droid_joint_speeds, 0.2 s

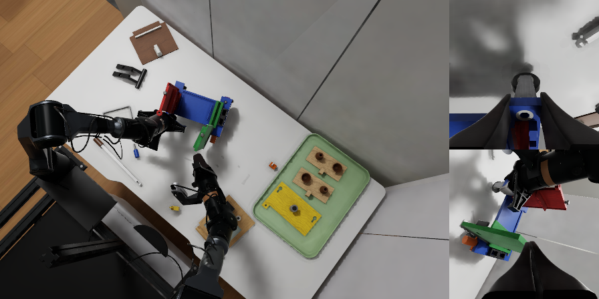R joints 19 90 -33 -60 -43 -65, 298 -55 201, 45 81 -37, 7 37 92, 0. L joints -38 115 -59 49 34 82, 356 143 62, 46 18 -87, -34 94 2, 30. Camera 204 -239 1191, 16 14 -98, 64 -77 0

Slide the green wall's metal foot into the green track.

[0.00, 0.00, 0.00, 0.00, 0.00, 0.00, 1.00, 0.05, 0.00, -0.06, -0.20, 0.00, 0.24, 1.00]
